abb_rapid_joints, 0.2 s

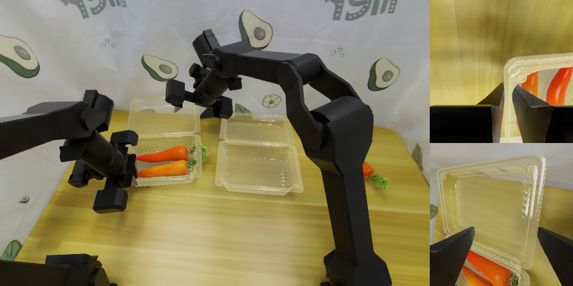R joints 29 127 105 -40 -21 27, 442 79 84, 22 52 -83, 17 -85 -49, 77. L joints 2 81 46 -48 12 -90, 241 202 45, 12 -20 -97, 99 4 12, 6. Camera -48 6 530, 64 0 -76, 0 -100 0
T_ROB_R: MoveAbsJ [28.6,127.0,105.2,-40.2,-20.7,27.1], vmax, fine, tool0;
T_ROB_R: g_MoveTo 77.1;
T_ROB_L: MoveAbsJ [2.1,80.8,45.5,-48.2,12.1,-89.9], vmax, fine, tool0;
T_ROB_L: g_MoveTo 6.5;

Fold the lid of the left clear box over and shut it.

T_ROB_R: MoveAbsJ [28.4,124.5,103.2,-38.5,-20.8,21.8], vmax, fine, tool0;
T_ROB_R: g_MoveTo 68.9;
T_ROB_L: g_MoveTo 0.0;
